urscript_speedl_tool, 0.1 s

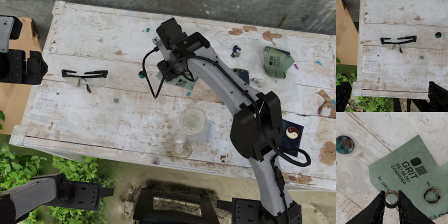R 19 753 384, -17 96 24, 84 2 54, 18. L -321 503 267, 4 89 45, 100 0 -9, 94. Camera 806, 1 95 30, 100 -1 0

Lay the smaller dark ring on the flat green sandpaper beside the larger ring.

speedl(in_tool([0.000, 0.000, -0.005, 0.00, 0.00, 0.00]), a=5) # right
rq_move(212) # right
speedl(in_tool([0.000, 0.000, 0.000, 0.00, 0.00, 0.00]), a=5) # left
rq_move(0) # left
